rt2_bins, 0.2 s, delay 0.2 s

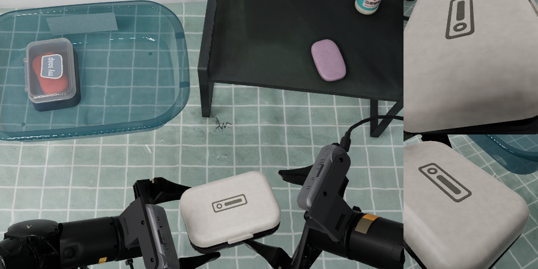R 170 -91 190, 42 69 -59, 86 -51 2, 99. L 161 5 155, 21 -89 -41, -97 -23 1, 85. Camera -5 9 890, 38 -1 -93, -4 -100 0

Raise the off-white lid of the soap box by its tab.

0 142 132 142 128 129 129 0 129 128 129 128 129 130 141
